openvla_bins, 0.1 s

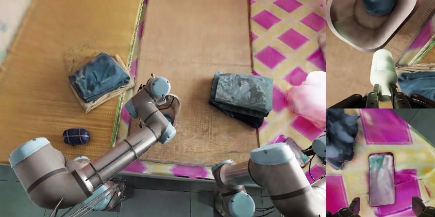R 772 205 1111, 0 34 94, -81 55 -20, 87. L -64 -123 1084, -18 -14 97, -93 36 -12, 22. Camera 1253, 0 -34 -94

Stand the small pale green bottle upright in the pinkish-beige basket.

128 128 128 128 128 128 255 132 131 127 128 129 130 0
